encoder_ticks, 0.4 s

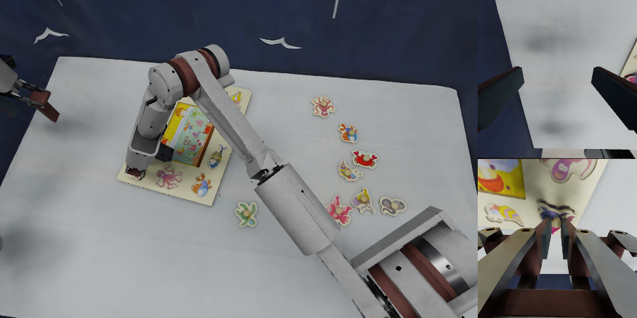R joints 143 -111 -129 -53 40 86 138, 422 212 35, -1 46 -89, -100 1 1, 12. L joints -115 -86 103 -113 -12 135 -18, 476 405 110, 1 1 -100, -2 -100 -1, 78. Camera 225 -63 585, 39 10 -91, 13 -99 -5
3680,780,577,1446,2502,3022,3621,12,743,1075,3221,767,1907,3584,1842,78

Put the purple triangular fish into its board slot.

3689,790,554,1450,2527,3011,3629,0,742,1073,3223,768,1907,3583,1841,78
